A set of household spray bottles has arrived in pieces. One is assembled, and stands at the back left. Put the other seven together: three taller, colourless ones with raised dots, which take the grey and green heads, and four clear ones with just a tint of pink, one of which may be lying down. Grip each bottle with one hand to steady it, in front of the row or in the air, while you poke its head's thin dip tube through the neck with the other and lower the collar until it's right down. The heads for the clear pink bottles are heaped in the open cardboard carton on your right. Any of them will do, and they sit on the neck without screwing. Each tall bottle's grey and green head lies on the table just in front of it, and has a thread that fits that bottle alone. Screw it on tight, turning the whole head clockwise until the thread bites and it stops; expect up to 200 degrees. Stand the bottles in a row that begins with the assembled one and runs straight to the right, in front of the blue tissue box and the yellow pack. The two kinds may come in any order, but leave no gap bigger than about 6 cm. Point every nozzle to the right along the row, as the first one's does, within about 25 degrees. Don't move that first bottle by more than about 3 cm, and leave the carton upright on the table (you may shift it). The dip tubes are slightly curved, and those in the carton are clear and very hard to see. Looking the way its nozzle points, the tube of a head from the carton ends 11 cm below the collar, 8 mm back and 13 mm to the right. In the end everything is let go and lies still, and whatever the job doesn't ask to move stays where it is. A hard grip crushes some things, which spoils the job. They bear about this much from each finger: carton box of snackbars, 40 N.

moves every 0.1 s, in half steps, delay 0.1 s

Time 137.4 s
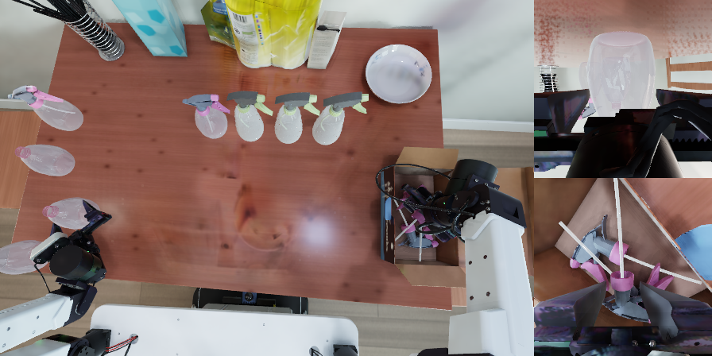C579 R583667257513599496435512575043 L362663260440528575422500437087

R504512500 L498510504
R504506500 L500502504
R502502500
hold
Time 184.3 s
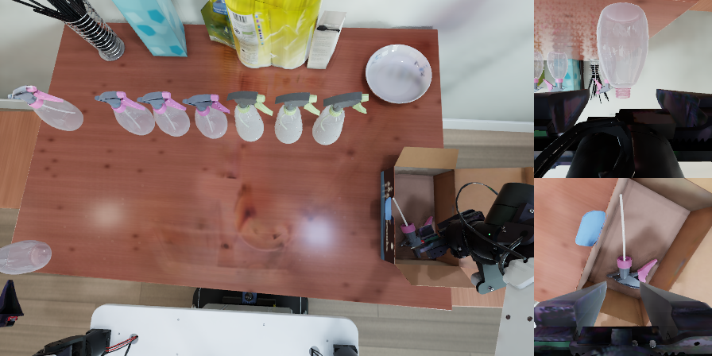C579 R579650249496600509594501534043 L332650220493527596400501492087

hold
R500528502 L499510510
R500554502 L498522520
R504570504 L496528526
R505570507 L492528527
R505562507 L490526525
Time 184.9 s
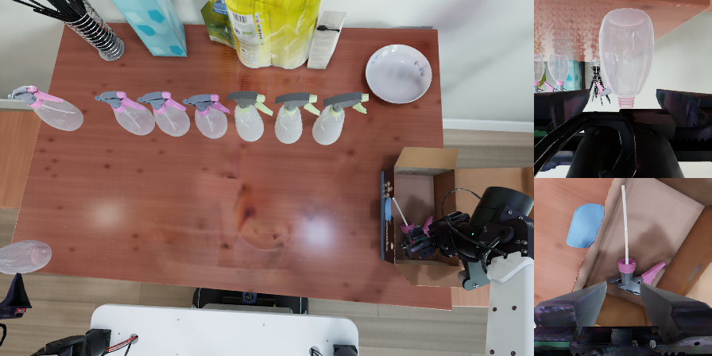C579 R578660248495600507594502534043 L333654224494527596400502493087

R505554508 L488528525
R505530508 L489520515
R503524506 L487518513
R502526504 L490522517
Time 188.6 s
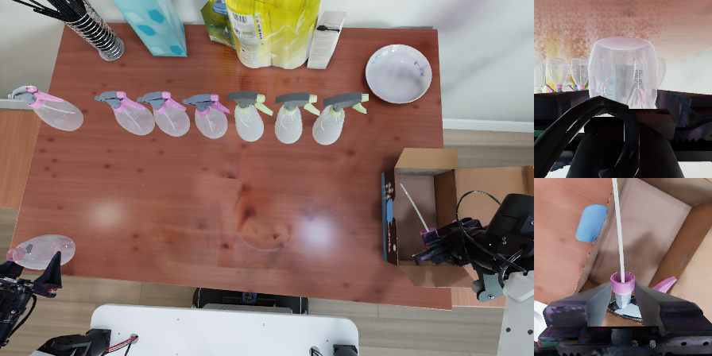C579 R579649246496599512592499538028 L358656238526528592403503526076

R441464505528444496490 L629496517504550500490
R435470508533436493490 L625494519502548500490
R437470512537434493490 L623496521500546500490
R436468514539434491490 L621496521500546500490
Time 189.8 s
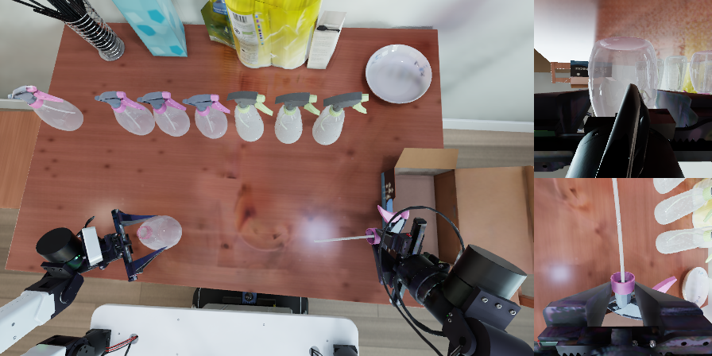C579 R543634246470580552508448585028 L430656248591528531467502594076

R435462512550440482490 L623498517500546500490
R435460512552440482490 L624500511500548500490
R437460512554440483490 L622500511500550500490
R437460510556442483490 L592520504500538498490
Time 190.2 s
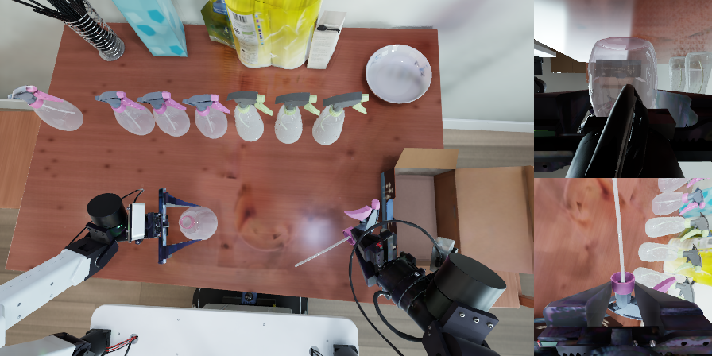C579 R531629247456569558475429566028 L454656253596528503496502600076

R435458510558444481490 L560536499500528498490
R435456510558446481490 L528544496500514500490
R435456508560446483490 L512536497502508498490
R435456506562446483490 L504532498
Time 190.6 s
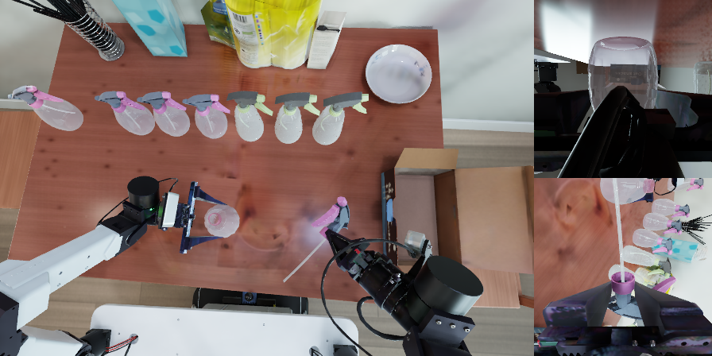C579 R519625247443557559451418531028 L464662254595528489511503599076

R435456506564448484490 L502530498
R435454506566450486490 L500522498
R435454506566450486490 L500520500
R433454504567450488490 L500520502497494506490
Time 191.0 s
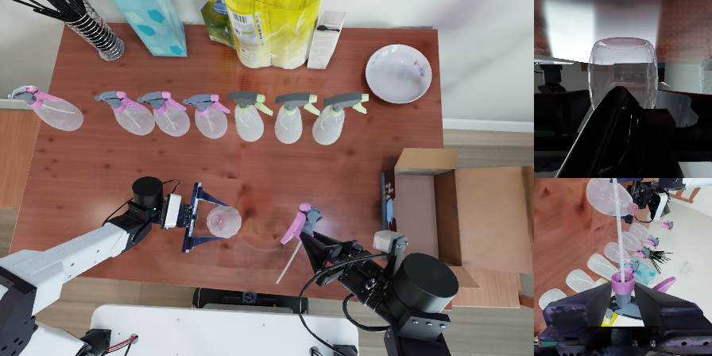C579 R508620247429543555441420487028 L465664253596524486514500599076

R434456502567452488490 L500520502497494506490
R434456502569454490490 L498520502497496508490
R436454502569456492490 L500520502497496508490
R436456500571456494490 L498520502497496506490
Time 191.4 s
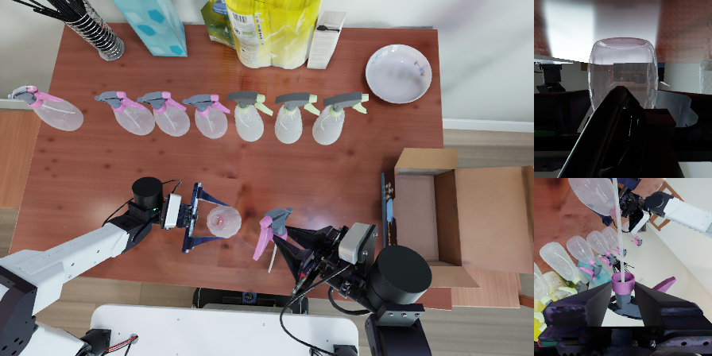C579 R496615248417531547446436445028 L465664253596524486514500599076

R436456498573456494490 L498520502497496506490
R436454496573456494490 L498518502497494506490
R436454496573458496490 L498518502497494508490
R436454494573458496490 L498518502497494508490
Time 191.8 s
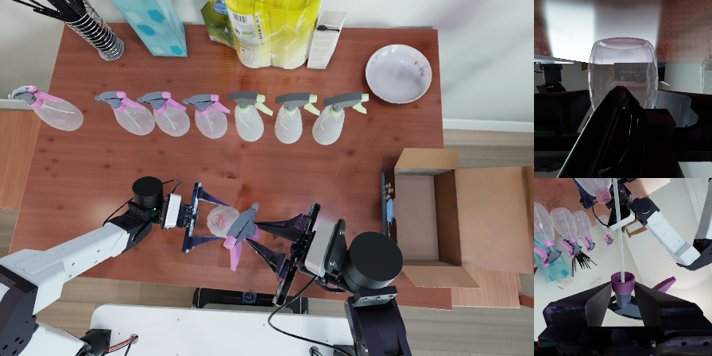C579 R484611248407519533462465414028 L465664253596524486515500599076

R436458494573458496490 L498520502497494508490
R460468494550472498490 L498520502497494508490
R484480495528486502490 L498518502497496506490
R499484494514494503490 L498518502497496508490
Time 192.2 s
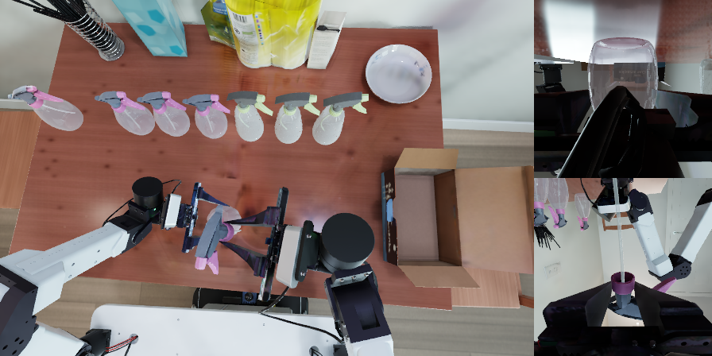C579 R475607248403513519480495402028 L465664253596524486514500599076

R499486494510496503490 L498518502497494508490
R498488496508496503490 L498518502497494506490
R498486496506496503490 L498518502497494506490
R498490496 L498518502497496506490
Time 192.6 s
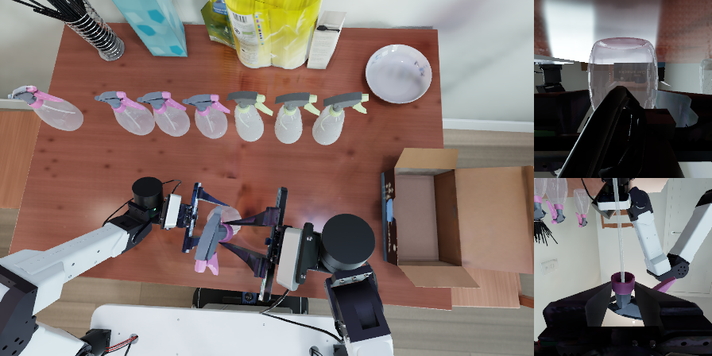C579 R475606247402512518482498402028 L465664253596524486514500599076

R500494498 L498518502497496508490
L498518502497496508490
L498518502497496506490
L498518502497494506490
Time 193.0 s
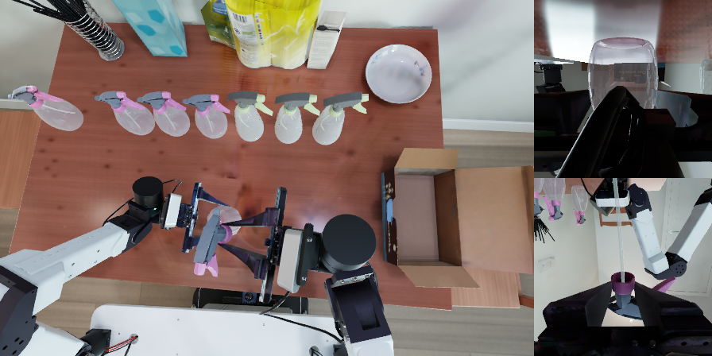C579 R475605247402511517483499401028 L465664253596524486515500599076

L498518502497494506490
L498518502497494506490
L498518502497496508490
L498518502497496508490
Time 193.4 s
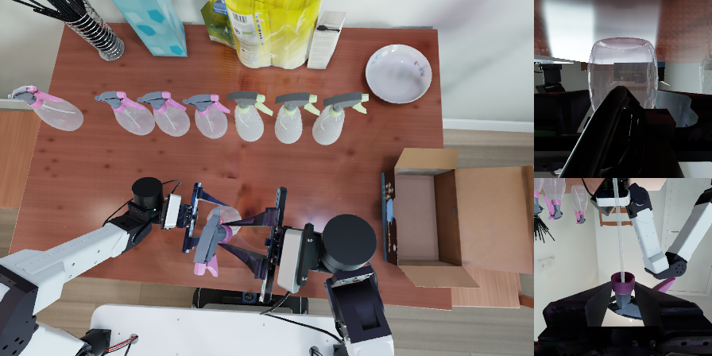C579 R475605247402511517483499401028 L465664253596524486514500599076

L498518502497496508490
L498518502497494506490
L498518502497494506490
L498518502497494506490
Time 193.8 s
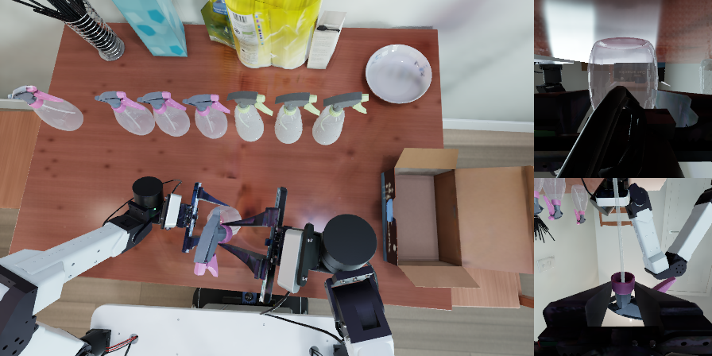C579 R475605247402511517483499401028 L465664253596524486514500599076

L498518502497496508490
L498518502497496508490
L498518502497496508490
L498518502497494506490
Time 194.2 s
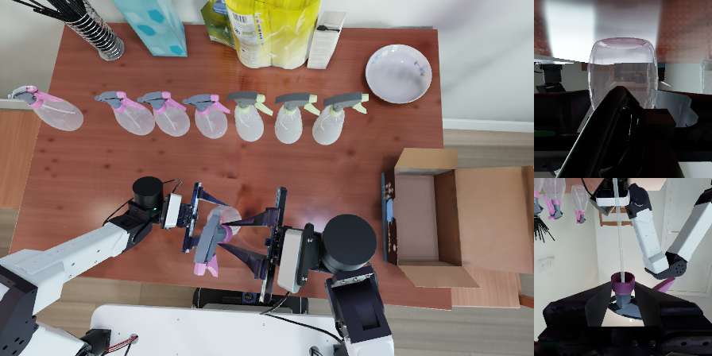C579 R475605247402511517483499401028 L465664253596524486515500599076

L498518502497494506490
L498518502497494506490
L498518502497496508490
L498518502497496508490
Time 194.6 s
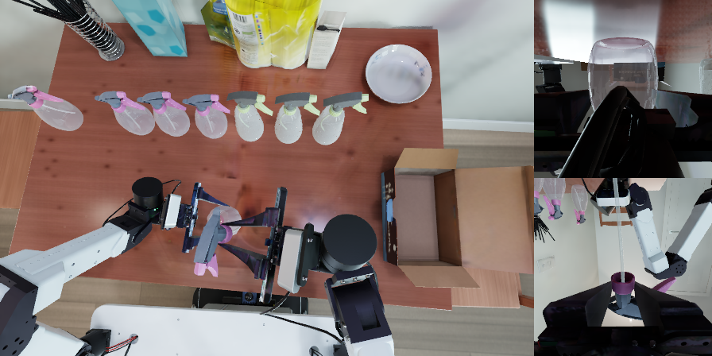C579 R475605247402511517483499401028 L465664253596524486514500599076

L498518502497496508490
L498518502497494506490
L498518502497494506490
L498518502497494506490
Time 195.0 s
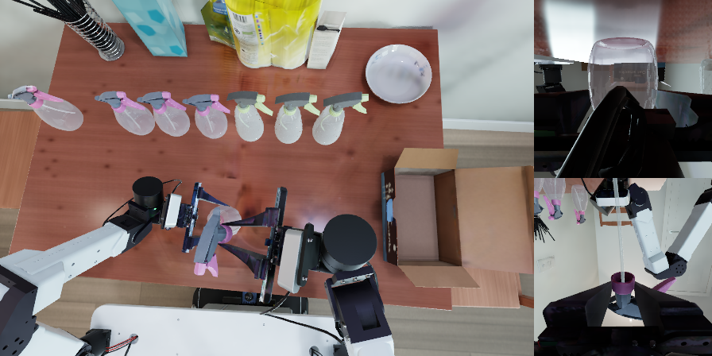C579 R475605247402511517483499401028 L465664253596524486514500599076

L498518502497496508490
L498518504497496508490
R475506508 L498518502497496506490
R450512516 L498518502497494506490
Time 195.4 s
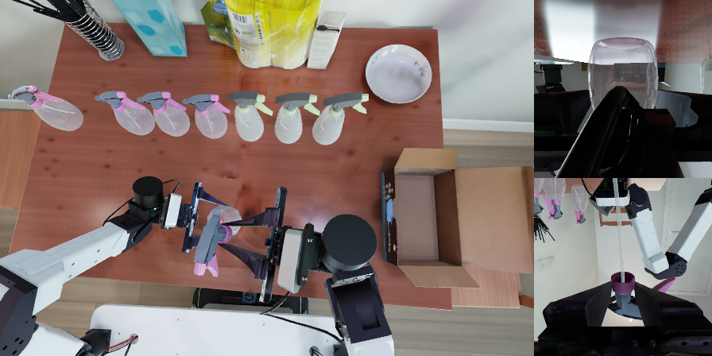C579 R474605247402511517483499401028 L465664253596524486515500599076

R436516522500500500490 L498518502497494506490
R436514524 L498518502497494506490
R454522518 L498518502497496508490
R473530514500502500490 L498518502497496508490
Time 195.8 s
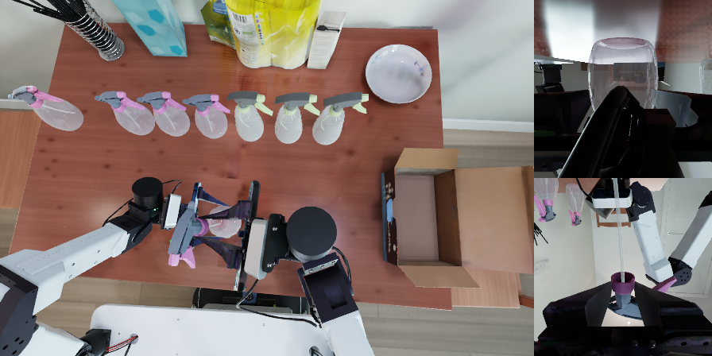C579 R463608250402511515485500401028 L465664253596524486514500599076

R487542509 L498518502497496508490
R491552507500500496490 L498518502497494506490
R493562507499502492490 L498518502497494506490
R493570509499502490490 L498518502497494506490
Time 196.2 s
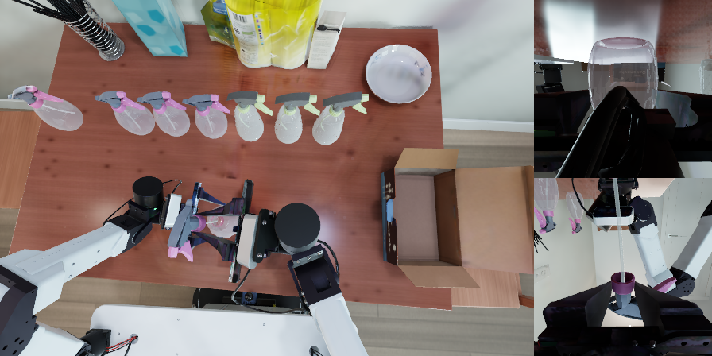C579 R461617252402513515485498401028 L465664253596524486514500599076

R493572507501502486490 L498518502497496508490
R495566508501502486490 L498518502497496508490
R498548504501500488490 L498518502497496506490
R500542502501500488490 L498518502497494506490
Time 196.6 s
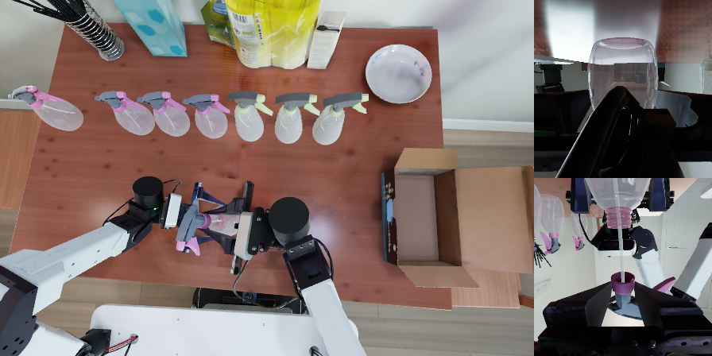C579 R460629253403520515485499401028 L465664253596524486515500599076

R500538502501500488490 L498518502497494506490
R500536502499502490490 L498518502497494506490
R502530502499502492490 L498518502497496508490
R502524502501500494490 L498518502497496508490
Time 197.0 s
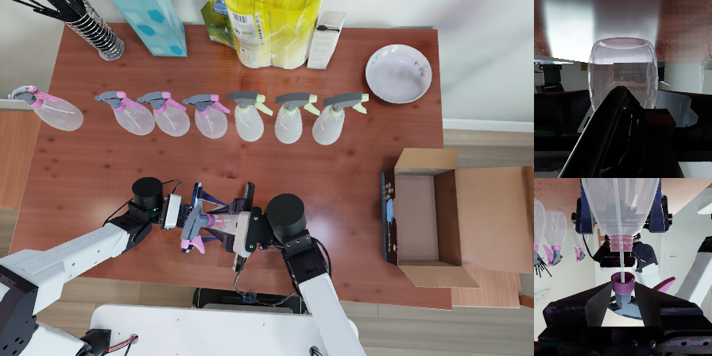C579 R460635253405526515485499401028 L465664253596524486514500599076

R502522500 L498518502497496508490
R502522502500502496490 L498518502497494506490
R502520502 L498518502497494506490
R502520502500502496490 L498518502497494506490
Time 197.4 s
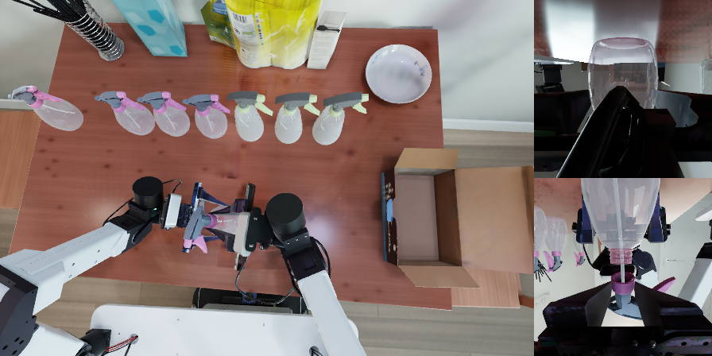C579 R460638253405528514485499401028 L465664253596524486514500599076

R502514502 L498518502497496508490
R502510502 L498518502497496508490
R502508502 L498518502497496508490
R502506500 L498518502497494506490
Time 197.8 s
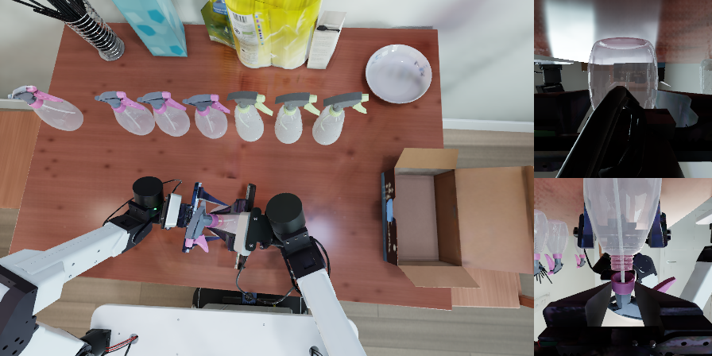C579 R460640253405529514485500401028 L465664253596524486515500599076

R502506500 L498518502497494506490
R500504500 L498518502497494506490
L498518502497496508490
L498518502497496508490
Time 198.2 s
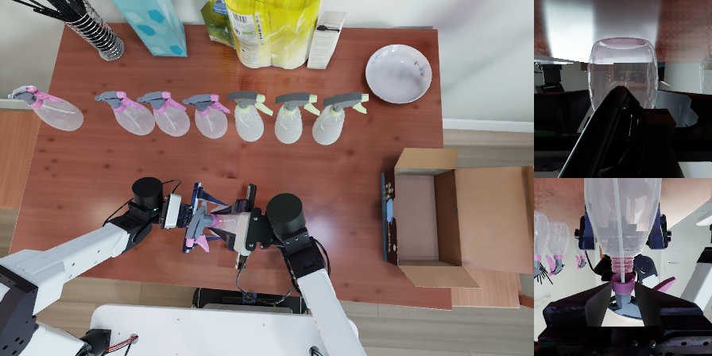C579 R460641253406530515484500401028 L465664253596524486514500599076

L498518502497496506490
L498518502497494506490
L498518502497494506490
L498518502497496506490
